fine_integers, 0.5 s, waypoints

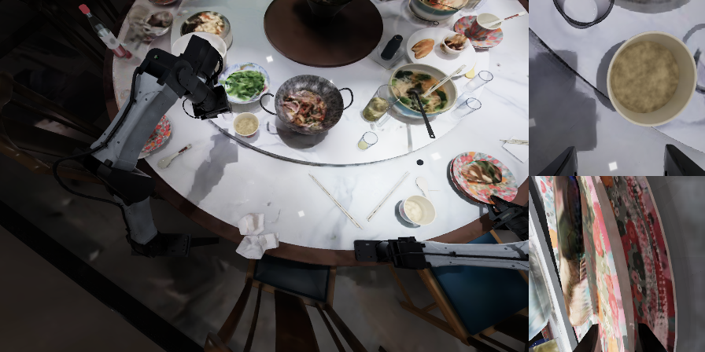R 181 -793 41, 87 2 -48, -48 3 -87, 20. L 425 166 209, 29 -17 -94, 18 -96 22, 45. Camera 42 1 718, 31 3 -95, 2 -100 -3
18084,-79298,4111,-15464,15795,-8938,1962,42468,16596,20859,28962,3136,4133,4501

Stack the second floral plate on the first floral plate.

14085,-79398,7111,-15472,15608,-9128,1972,42434,16612,20804,29017,3135,4095,4602
